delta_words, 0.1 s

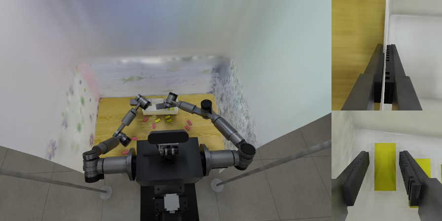R -10 1315 750, -9 87 49, 99 0 17, 28. L -193 1277 729, -3 94 34, 100 2 3, 2. Camera 1338, 0 88 47, 100 0 0

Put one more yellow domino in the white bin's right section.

R up 5 near 1 tipaway 0 close 1 L right 0 tipaway 0 open 20
